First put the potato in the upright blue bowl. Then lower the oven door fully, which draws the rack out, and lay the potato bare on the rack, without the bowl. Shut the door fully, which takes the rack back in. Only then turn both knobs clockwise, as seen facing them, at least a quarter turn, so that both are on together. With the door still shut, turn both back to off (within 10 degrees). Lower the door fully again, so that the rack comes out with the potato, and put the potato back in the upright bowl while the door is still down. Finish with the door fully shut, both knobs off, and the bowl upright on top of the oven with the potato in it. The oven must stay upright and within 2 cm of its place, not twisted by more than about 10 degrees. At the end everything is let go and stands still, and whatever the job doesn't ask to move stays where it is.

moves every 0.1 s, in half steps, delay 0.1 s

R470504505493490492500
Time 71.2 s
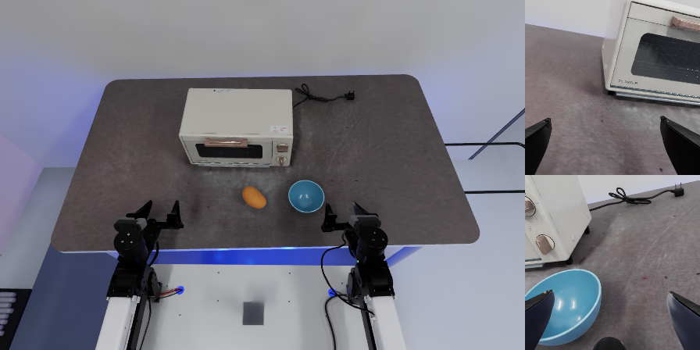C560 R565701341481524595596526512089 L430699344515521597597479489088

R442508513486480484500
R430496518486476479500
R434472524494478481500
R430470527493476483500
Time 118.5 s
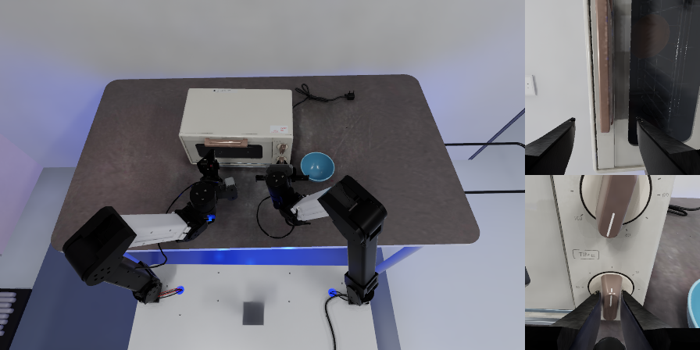C560 R522709384503529596600499497016 L466682375504503600500600497050

hold
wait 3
R502500501502514544490
R502500501502528589490
R502500501502536618490
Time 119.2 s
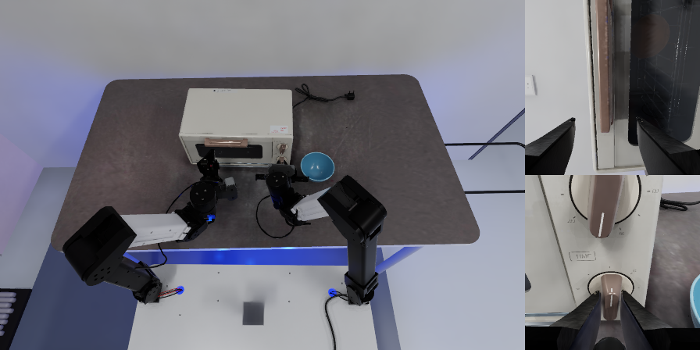C560 R522709384503529596599514492016 L466682375504503600500600497050

R502500501503538625490
R504500500503540625490
R504502500502540627490
R504502500502540627490
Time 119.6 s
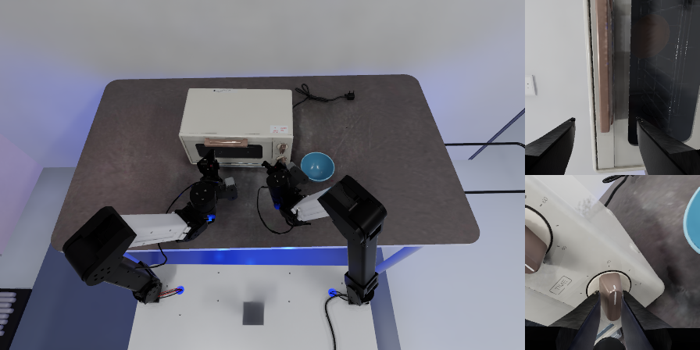C560 R521709384503530596558577475017 L466682375504503600500600497050

R506502501502540627490
R506502501502536606490
R505504498501530590490
R505504498499518551490
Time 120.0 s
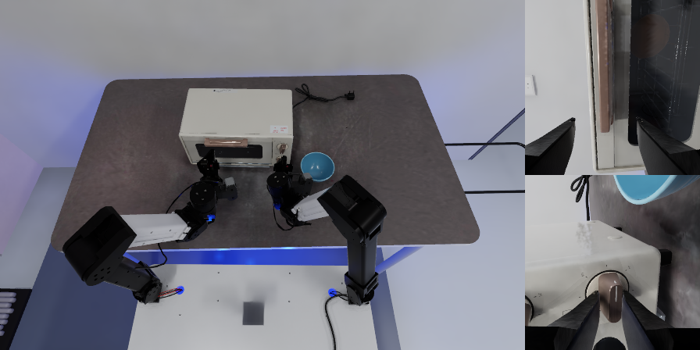C560 R520709385502530596486595471018 L466682375504503600500600497050

R505504498498510521490
R505504498498504504490
R505504498
R504504500
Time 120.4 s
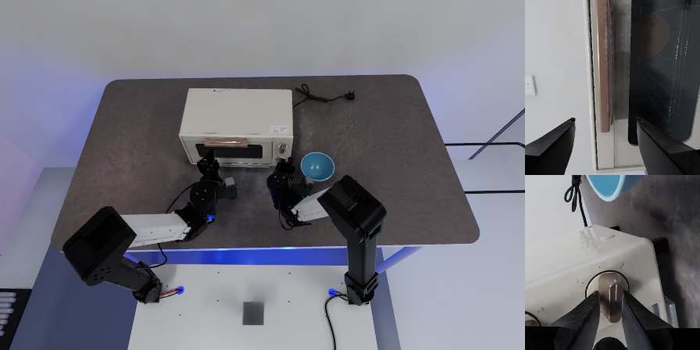C560 R520709385502530596469591473018 L466682375504503600500600497050

R504504500
R504504500
R504504500
R505504498497490453490
R505504498496476408490
R505504498496468377490
R505504498495464369490
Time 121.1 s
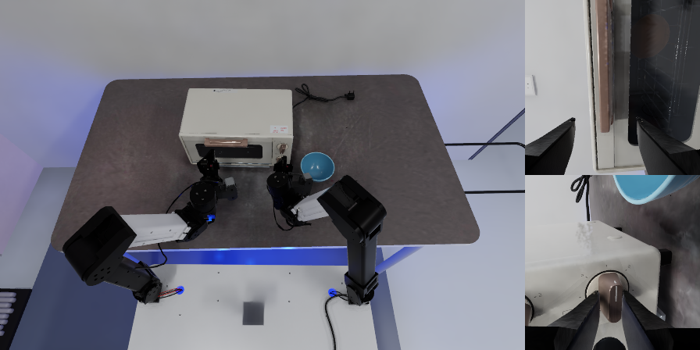C560 R521709384502529596512595471018 L466682375504503600500600497050

R504504500494464367490
R504504500494464367490
R506502501494464367490
R506502501495464369490
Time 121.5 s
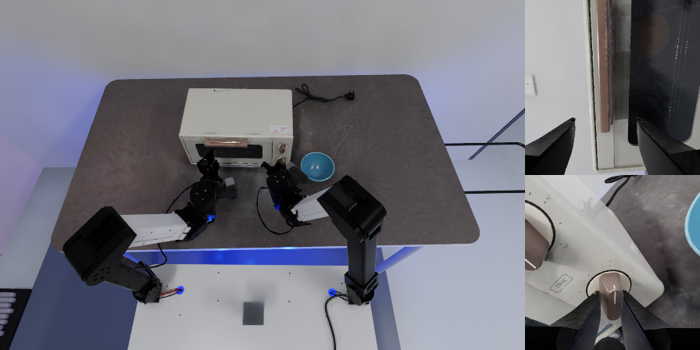C560 R521709384502529596576562479016 L466682375504503600500600497050

R504502500495470387490
R504500502497474404490
R504500502498486443525
R502500501498494474525
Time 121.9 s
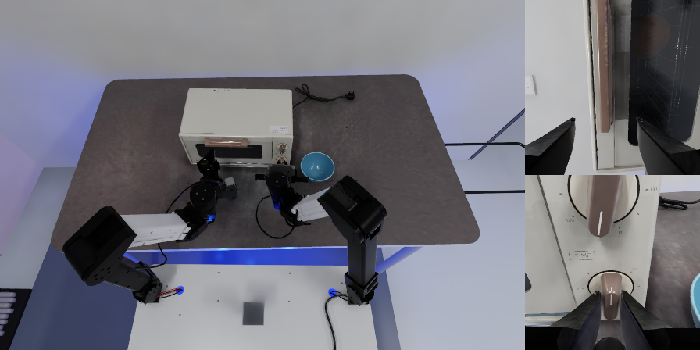C560 R523709384503529596600503496019 L466682375504503600500600497050

R500500500499498493518
R497500496
R496500498
R496500495
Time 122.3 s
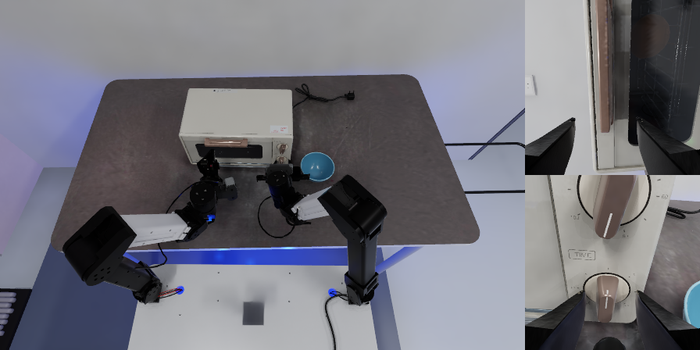C560 R523709385504529596600496497039 L466682375504503600500600497050

R496500495
R497472476505502507500
R498446456511504517500
R499424466519508528500
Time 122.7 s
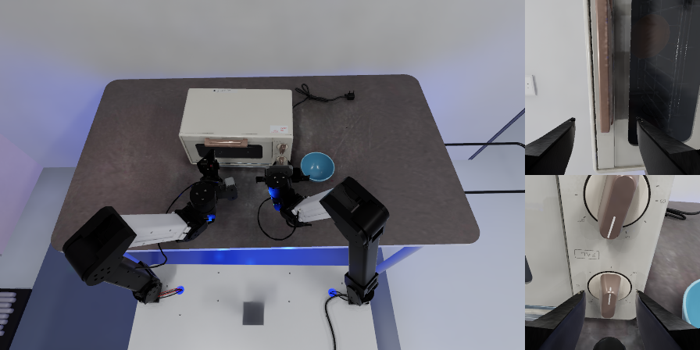C560 R522706382503527596600498498039 L466682375504503600500600497050

R502422487521510533500
R504436513519508532495
R504450531517506529495
R502468530511504517500
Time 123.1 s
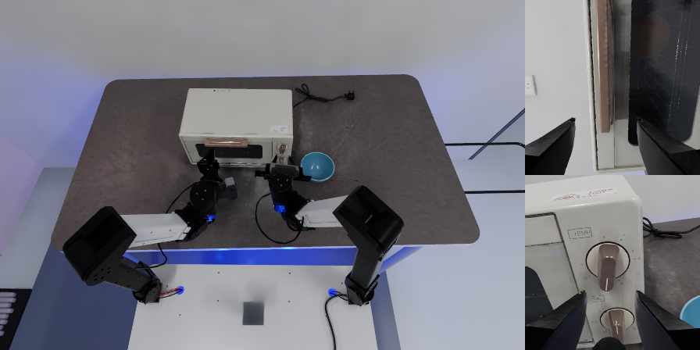C560 R522693381503516599598517494037 L466682375504503600500600497050

R499480520505502507500
R497492510501500503472
R498498504499500502472
R499502502500498500485
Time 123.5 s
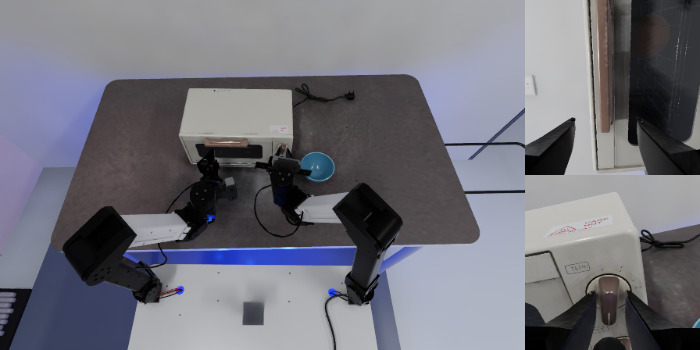C560 R523690384504512599597523493019 L466682375504503600500600497050

R502504501500500500493
R502502501500500500493
R502502501500500500492
R502502501497496453490
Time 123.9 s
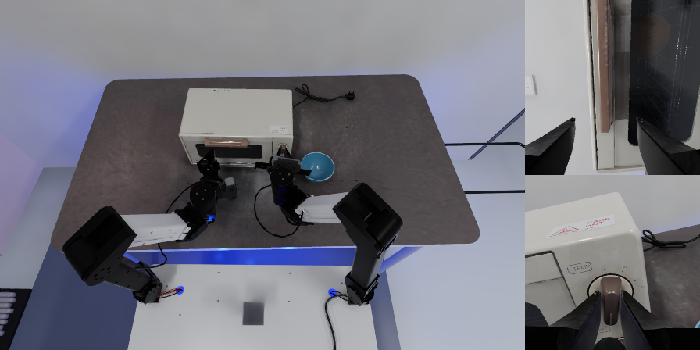C560 R522690384504512599597523494016 L466682375504503600500600497050

R502502501496490408490
R502502501496486381490
R502502501495486374490
R502502501494486371490
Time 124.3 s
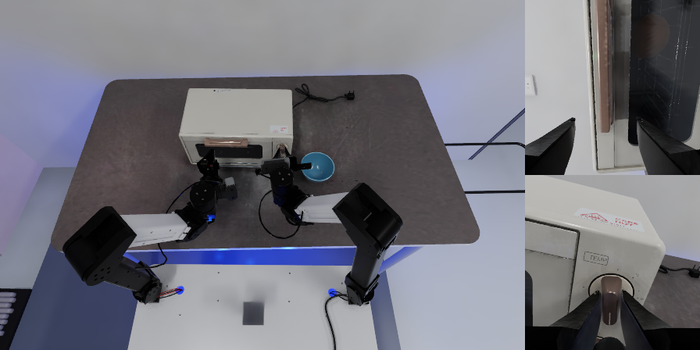C560 R522689384503512599596471501016 L466682375504503600500600497050

R502502501495486369490
R502502501495486369490
R502502501496486372490
R502502501496490390490
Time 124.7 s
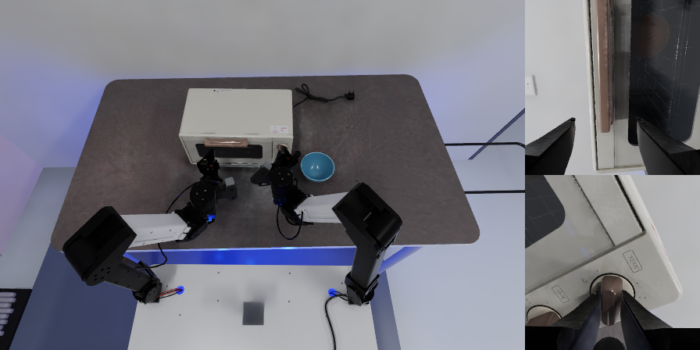C560 R522688385502512599535407511016 L466682375504503600500600497050

R502502501497492409490
R502502501499496445525
R502502501498498477525
R502500501498500495518
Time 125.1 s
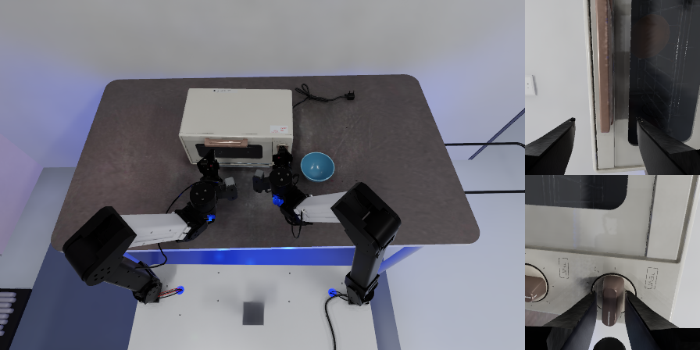C560 R521689385502513599497401513029 L466682375504503600500600497050

R499492502
R499490502
R499490502
R499490502
R500484482
R499482468
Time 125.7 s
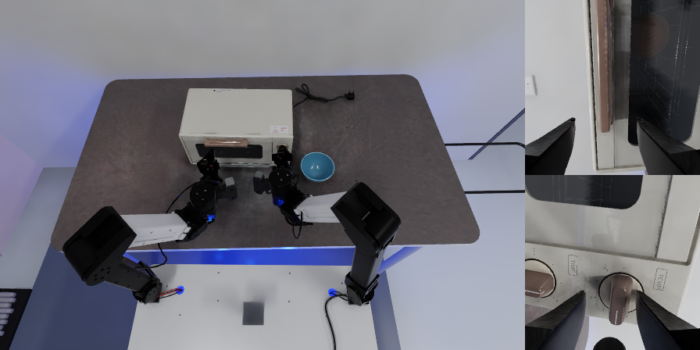C560 R522689384502514599495401514039 L466682375504503600500600497050

R498490461
R500506473
R502508479
R501508476
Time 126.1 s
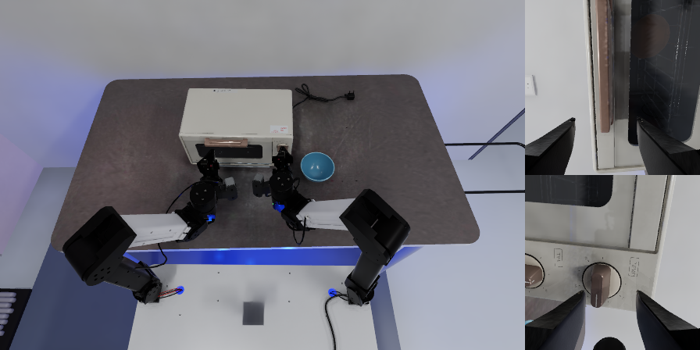C560 R521685379502512599497401512040 L466682375504503600500600497050

R499508475
R499508479
R501508480
R501508480
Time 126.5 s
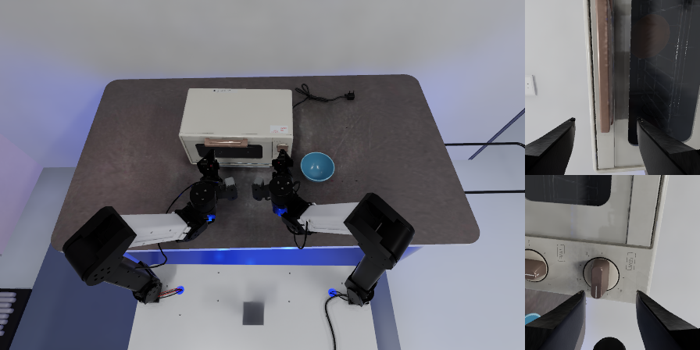C560 R521684376502512599496401512040 L466682375504503600500600497050

R501506480
R499508484
R501510489
R501512494
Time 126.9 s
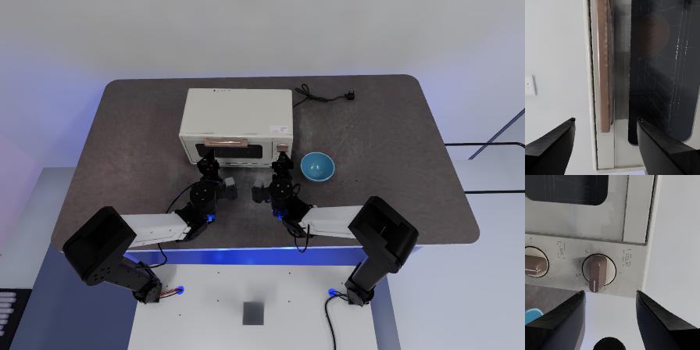C560 R521683374502512599497401512040 L466682375504503600500600497050

R501512494
R500512496
R500512496
R502508496
R501506498
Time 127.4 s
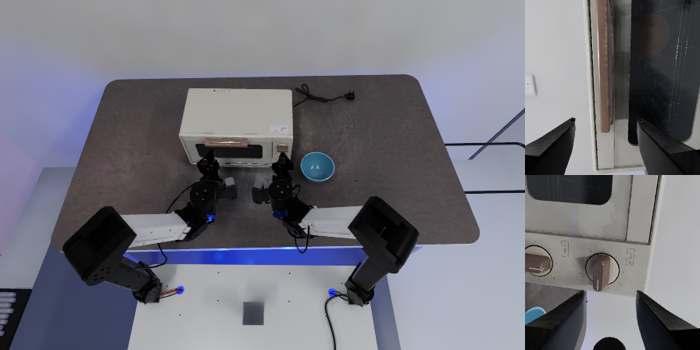C560 R521684373502512599496401512040 L466682375504503600500600497050

hold
hold
hold
L501500530500498500483
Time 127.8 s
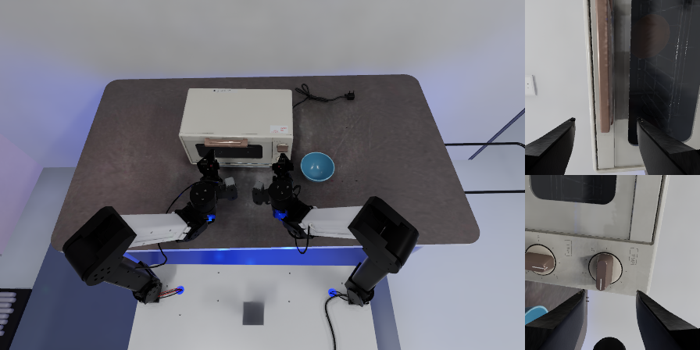C560 R521685373503513599496401513040 L466682375504503600500600497050

L500500561500498500483
L501496550500500500490
L503496538
L506498537
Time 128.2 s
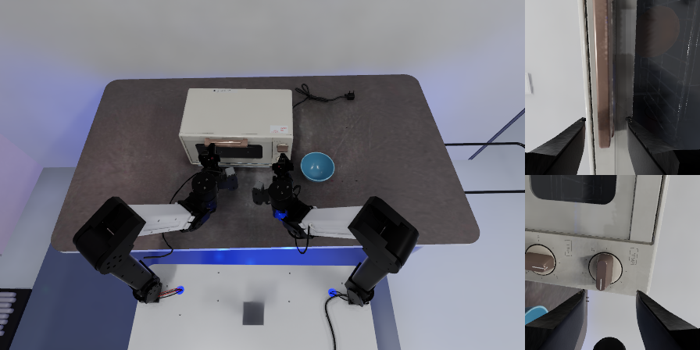C560 R521685373503513599496401513040 L466682383501503600500600497033

L503500529
L503500517
L503500508499500502468
L503502504499500502468
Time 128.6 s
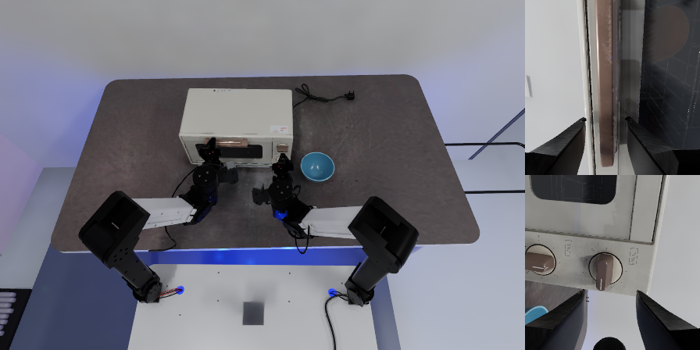C560 R521685373503513599496401513040 L466682388502504600500600496018

L503500504500500500483
L504498502500502500487
L504498502500502500487
L504498502500500500487
L501502485
L501506467
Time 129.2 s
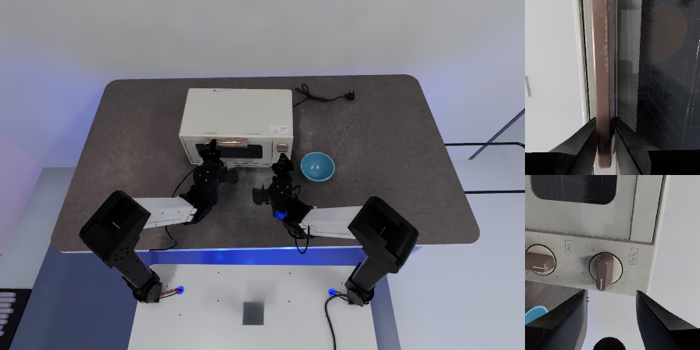C560 R521685373503513599496401513040 L466682388502504600500600496014

R506500496495508513540 L501514445
R515498492489514526540 L499522432
R521494490484518535534 L499532432
R521494490483520538516 L500538435
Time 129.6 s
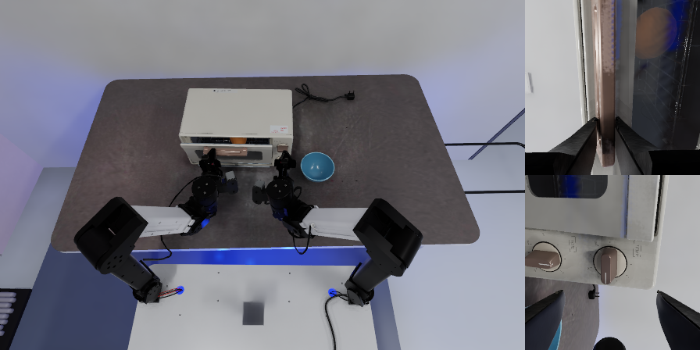C560 R523685372507518598506402518077 L466684379502503600501600497015

R519500489481520537506 L501548437
R519500489481520537500 L501554437496502503485
R520500488481522537500 L501562442496502503484
R522498489483522538500 L501568446495502504483
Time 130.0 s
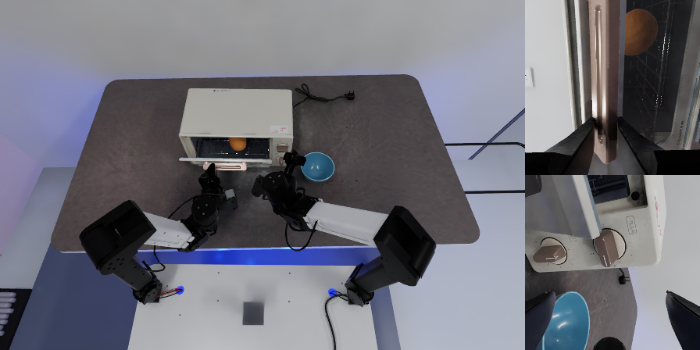C560 R527684370513531594531409526087 L465690369501500600502600500019

R514500494490514524500 L499552466495502506518
R505500498496506512500 L501536485492504507518
L504524493492504507514
R499496502 L503512495495504504500
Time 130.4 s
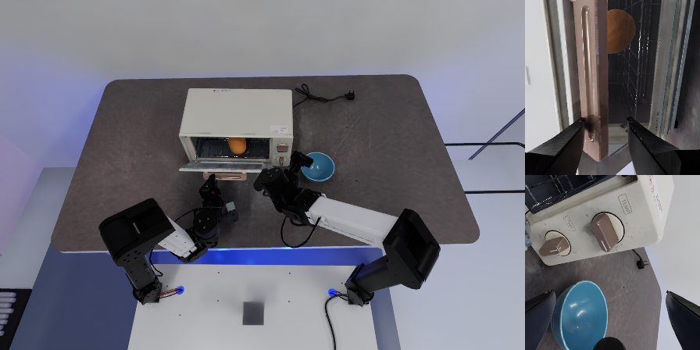C560 R529685369517539591544415528087 L465696363500501600501600499035

R498494504 L503510495496504503500
R498494504 L503510495496504503500
R499496502 L504508497
R506498496493506514500 L490492488486502502516
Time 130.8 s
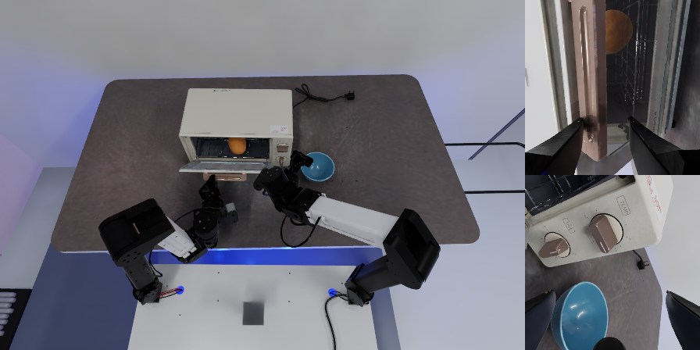C560 R529684369516539591545415528087 L465697363501502600501600498037

R513496493486514527500 L480476478474502502516
R516498490483518534500 L463472488466498501508
R515502488482520536500 L456482502461496502500
R512504486482520536500 L455488509458496503500
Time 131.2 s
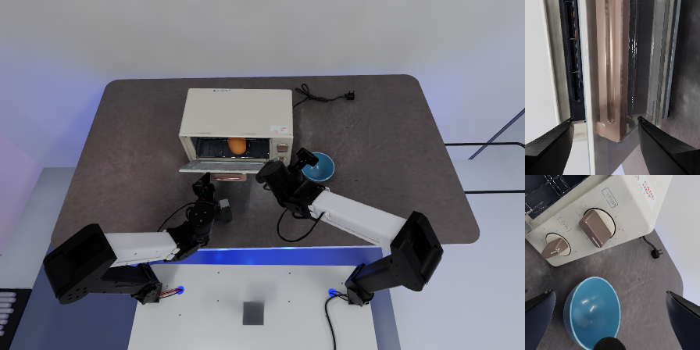C560 R531683368516548586560426530087 L462692361503519598499598481052

R509504487481520537500 L455484509459498501500
R503504490481520537500 L460488513460498500500
R498504490482520536500 L465492520460498500500
R486508493480520535500 L480518517467498499479
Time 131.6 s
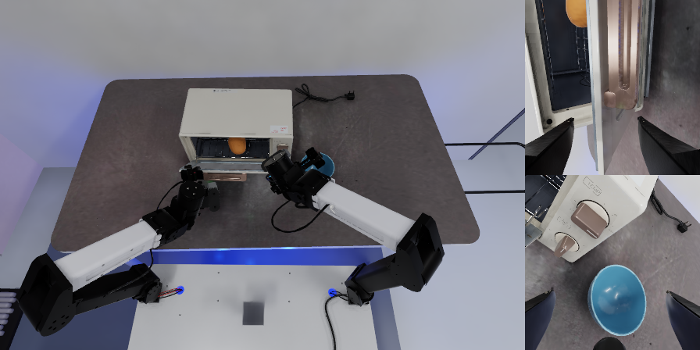C560 R532683367514561578580446528087 L454691363502545589498589455052

R478510495480520535500 L493542510473498500479
R455512500482518531500 L498550490482498500489
R437514504485516526500 L498548474487498498500
R442514504488512519500 L498534474494498499500
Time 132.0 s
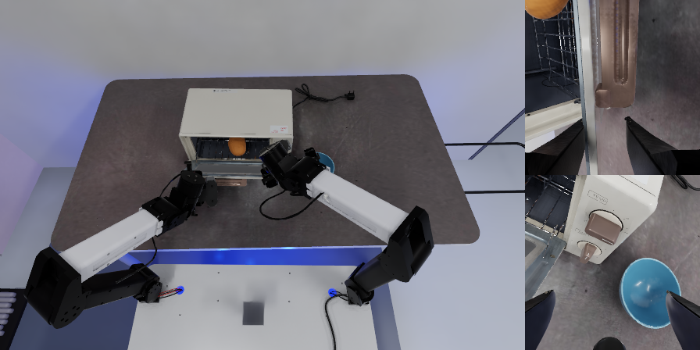C560 R526684367508572569592468523087 L452699362502561579498579439032

R444514505490510515500 L498530481496498498500
R437510508493508514500 L499530488497498496500
R427514510493508514500 L502532492497498496500
R453512505494506508500 L504518497
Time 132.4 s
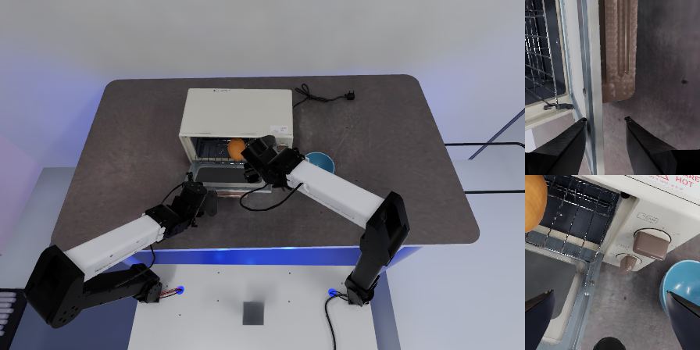C560 R513686369504576564596480518087 L452708357501567574497574433032

R453512505494506508500 L503514504504496497507
R442510508493508510500 L504520506505496496507
R431514507492508512500 L504524506
R455514504492506507500 L504512509506498496500
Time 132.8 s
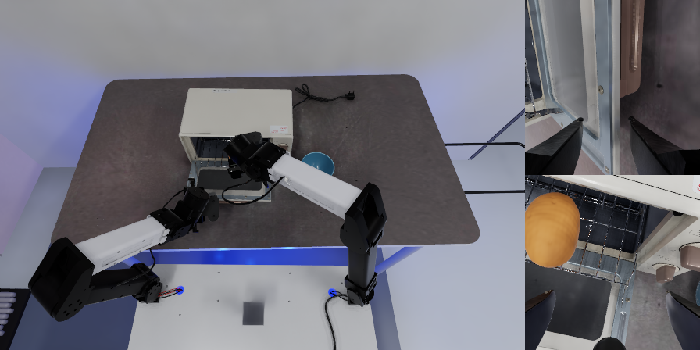C560 R501688371500579561598489514087 L452715355501569572497572431037

R464512504495504504500 L505504512506498496500
R466510505495504504500 L503502513506498496500
R465510502495504504500 L503502511506498496500
R472510502495504502500 L503500513506498496500
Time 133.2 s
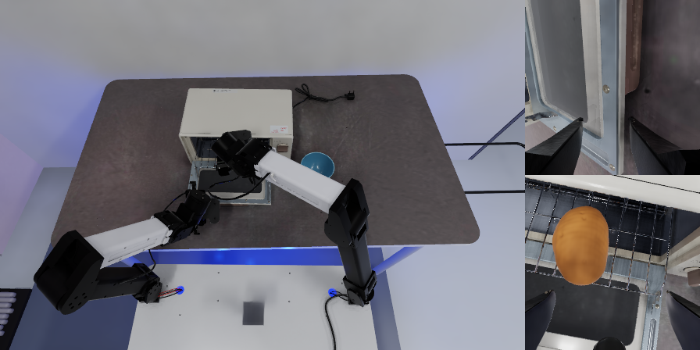C560 R493689372497581559599495511087 L452719355501570572497572430038

R479510501 L503498513505498498500
R484510501498502499500 L501496512507498499500
R487510500498500499500 L501494512508498497500
R488508501497500501500 L501494512508498497500
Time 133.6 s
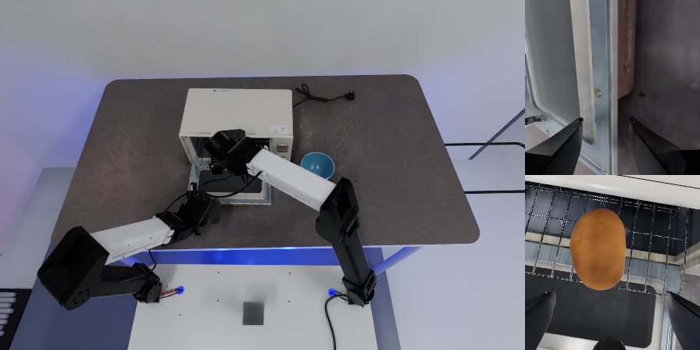C560 R488690373497581558600497509087 L452721355501570571497571430038

R487508500 L501494512505498498500
R486510502496502498500 L501494512505498498500
R491510500 L501492512505498498500
R499510497 L501490512508498497500
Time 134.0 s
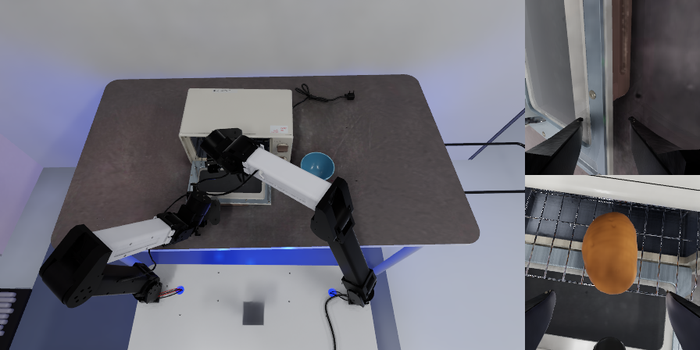C560 R485690373495582557600500508087 L452722355502570571497571430038

R504506497 L501488512507498499500
R501506498 L501488512507498499500
R501506498 L501488512507498499500
R501506498 L501486512507498499500
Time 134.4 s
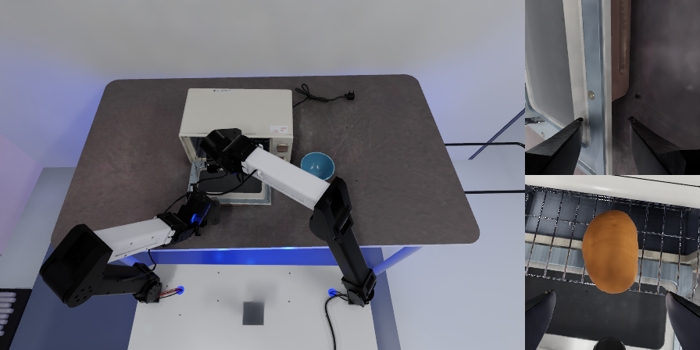C560 R485690373496582557600499508087 L452722355502570571498571430038

R503506499 L500490509505498498500
R502504501 L499492506
L500494504
L501496503
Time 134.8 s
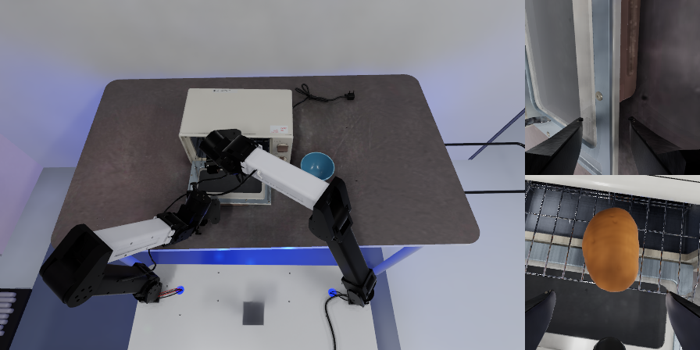C560 R485691373496583556600499508087 L452722356502569572498573431038

hold
hold
hold
R499514524508490502500
R497526546514480503500
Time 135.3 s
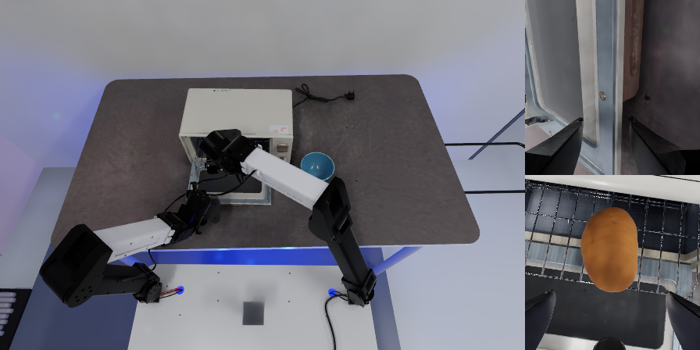C560 R485692374497582557600498509087 L452721356502568573499573432038

R495524549513480505500
R491516540511488505500
R485514528506492505500
R488518523503494504500
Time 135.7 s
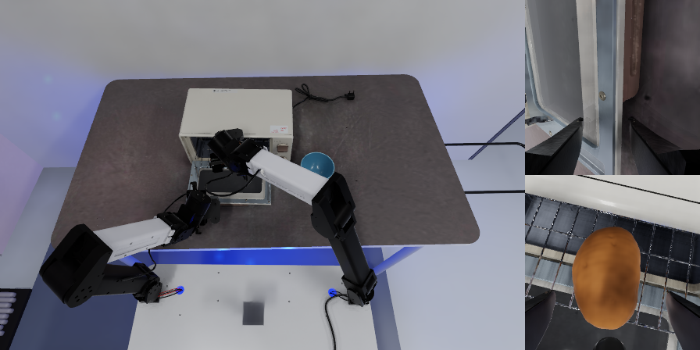C560 R485697381491578562598497518087 L452721356502568573499573432038

R493522519
R494516515
R493512514500496504500
R492506512502496505500
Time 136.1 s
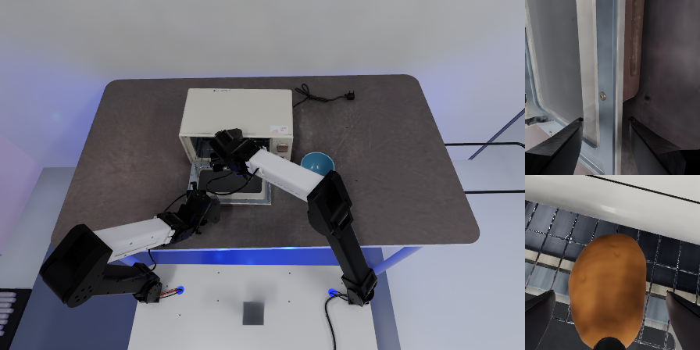C560 R485701384490578562598497520087 L452721356502568573499573432038

R494506512
R495514511
R495516511
R496510507499500502460
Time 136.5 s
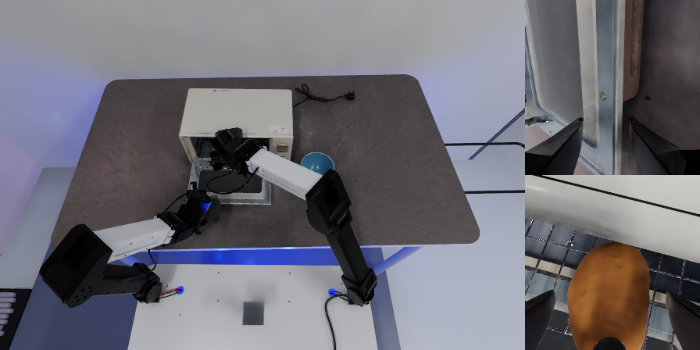C560 R484702387489577563598498520087 L452721356502568573499573432038

R494502504498500504460
R495498502500500504460
R497500501499500502460
R499502502499500502460
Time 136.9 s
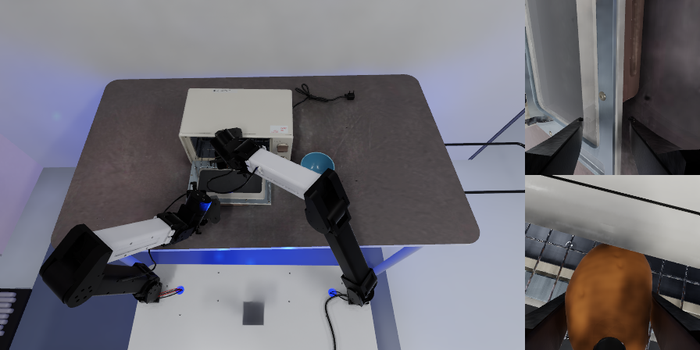C560 R484703387489577562598498521058 L452721356502568573499573432038

R500500500499500502460
R497500501
hold
hold
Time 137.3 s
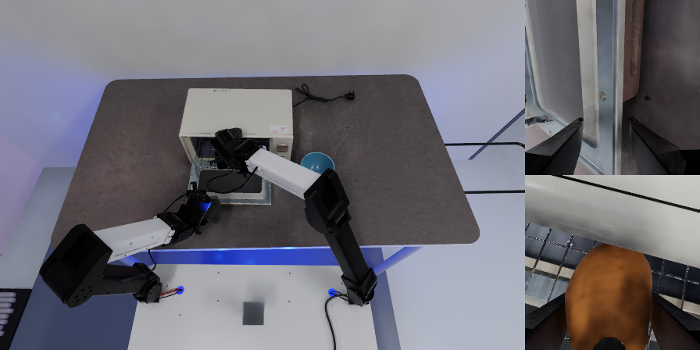C560 R484703387489578562598498521058 L452721356502568573499573432038

hold
R498484474
R498470447
R497464440
R511472438
R531488435
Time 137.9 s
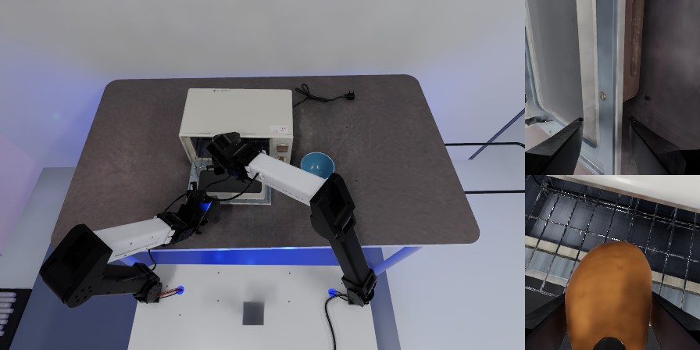C560 R483698377486578561598500522058 L452721356502568573499573432038

R535492437
R542490449
R556494457500502500490
R561498464
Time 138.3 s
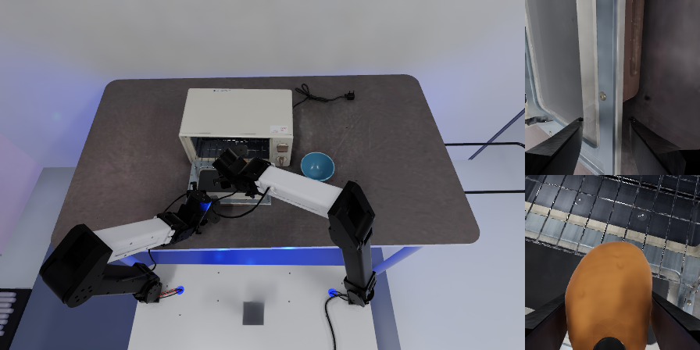C560 R490698366488579561598499522058 L452721356502568573499573432038

R566498477
R570500486500502500490
R571500494
R571500498
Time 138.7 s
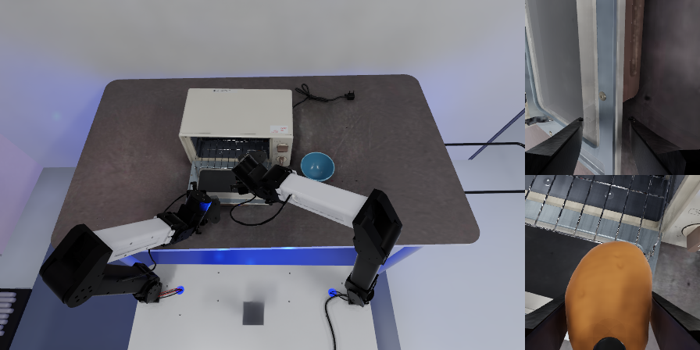C560 R504698362489579560598499519058 L452721356502568573499573432038

R572500503500498500490
R572500505
R569500506498498499490
R570500509
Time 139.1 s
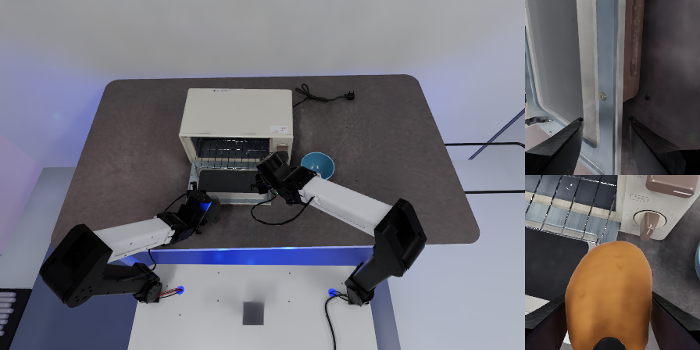C560 R518699362489580559598500518058 L452721356502568573499573432038

R569500510
R569502515501498498490
R567502519
R566500520498498499490
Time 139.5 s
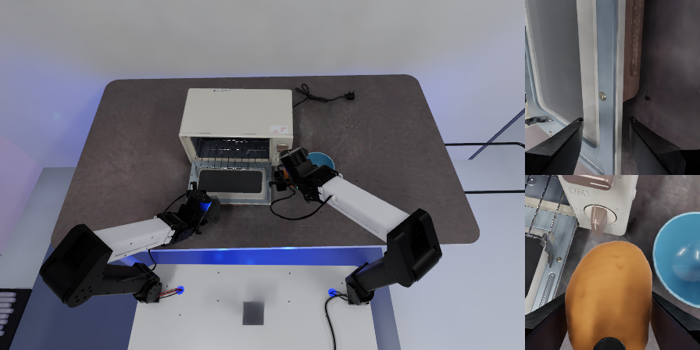C560 R532700365490581558599500517058 L452721356502568573499573432038

R561498529
R556500535
R549498536
R527494525
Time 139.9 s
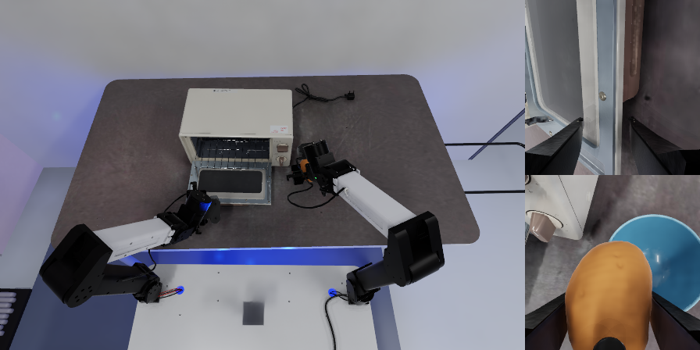C560 R544701371491582556599500516058 L452721356502568573499573432038

R519492525502496501490
R518494527
R520494526
R516494522
